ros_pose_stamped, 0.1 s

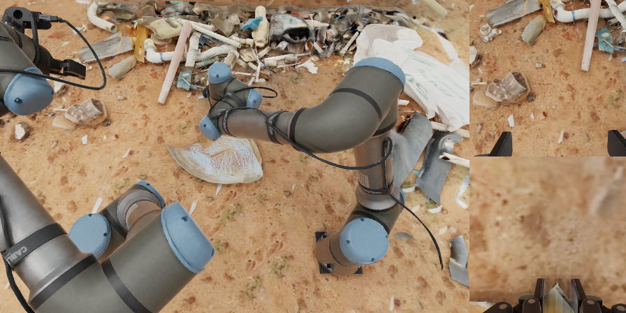R 485 38 36, 0 -1 -100, 38 -92 0, 29. L 373 438 438, 50 2 -87, 0 -100 -3, 88. Camera -155 -4 989, 47 -1 -88, 1 -100 2
right_pose: {position: {x: 0.4846, y: 0.0377, z: 0.0359}, orientation: {x: 0.981, y: 0.196, z: -0.003, w: 0.003}}
right_gripper: {position: 0.0288}
left_pose: {position: {x: 0.3733, y: 0.4382, z: 0.4377}, orientation: {x: -0.966, y: 0.005, z: -0.259, w: 0.012}}
left_gripper: {position: 0.0876}

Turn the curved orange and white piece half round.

right_pose: {position: {x: 0.4846, y: 0.0377, z: 0.0392}, orientation: {x: 0.981, y: 0.196, z: -0.001, w: 0.001}}
right_gripper: {position: 0.0000}
